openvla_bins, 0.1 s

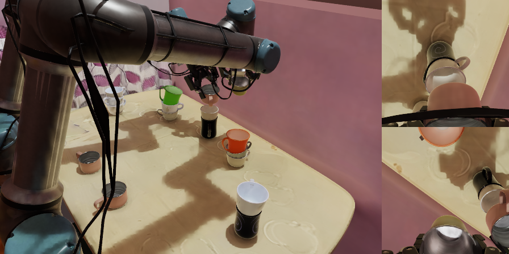R 172 -156 1035, 13 49 86, -98 -9 20, 62. L 72 -127 1119, 42 89 18, 73 -45 52, 68. Camera 655, 0 -86 -52

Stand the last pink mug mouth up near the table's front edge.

121 130 133 125 127 129 62 116 131 128 128 128 128 80
